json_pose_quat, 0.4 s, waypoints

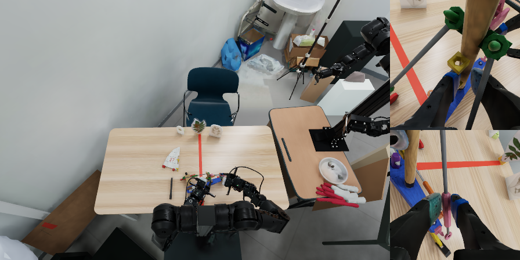R 265 -131 136, 57 66 -50, 81 -34 48, 9. L 239 -59 143, 74 -56 -37, -55 -82 15, 13. Camera -97 46 1329, 49 -3 -87, -4 -100 1
{"right": {"position": [0.265, -0.131, 0.136], "rotation": [0.069, -0.650, -0.571, -0.497], "gripper": 0.009}, "left": {"position": [0.239, -0.059, 0.143], "rotation": [0.223, 0.804, -0.199, 0.514], "gripper": 0.013}}

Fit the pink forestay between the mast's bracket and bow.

{"right": {"position": [0.267, -0.139, 0.126], "rotation": [0.067, -0.653, -0.573, -0.491], "gripper": 0.000}, "left": {"position": [0.241, -0.061, 0.145], "rotation": [0.216, 0.806, -0.188, 0.518], "gripper": 0.000}}
